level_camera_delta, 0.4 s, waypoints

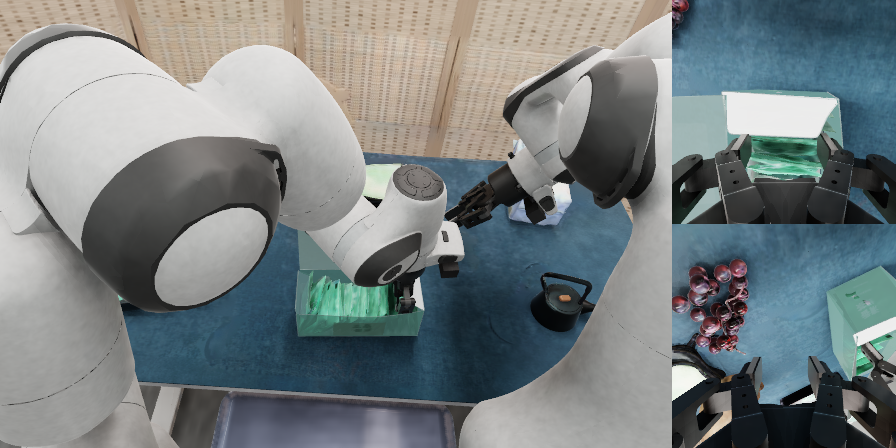R 265 694 628, -67 74 -4, -27 -30 -91, 42. L 145 733 477, 7 99 12, 5 12 -99, 58. Camera 832, 2 75 66, 100 -3 0

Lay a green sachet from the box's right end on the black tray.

R477458455476477533490
